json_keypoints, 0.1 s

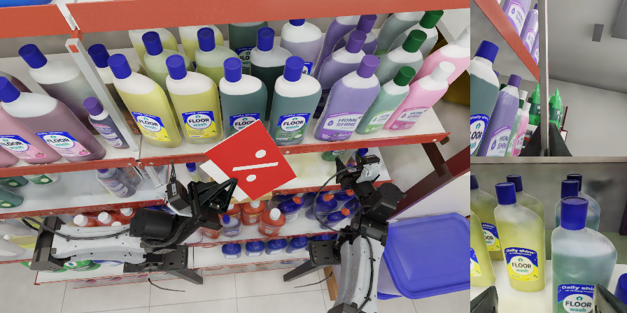R 251 -324 197, 98 17 -9, 17 -99 1, 64. L 70 48 475, 35 -68 64, -94 -22 27, 3. Camera -136 41 959, 48 -1 -88, -3 -100 -1
{"right": {"points": [133.0, -343.8, 208.0, 243.8, -282.6, 196.9, 257.8, -365.1, 197.4]}, "left": {"points": [28.1, 130.0, 397.3, 59.1, 45.7, 477.8, 80.6, 50.8, 471.6]}}

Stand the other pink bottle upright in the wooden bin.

{"right": {"points": [128.6, -366.0, 196.8, 232.8, -294.0, 185.4, 254.9, -375.6, 185.4]}, "left": {"points": [28.1, 129.9, 397.3, 60.7, 46.0, 477.3, 79.4, 50.5, 471.8]}}
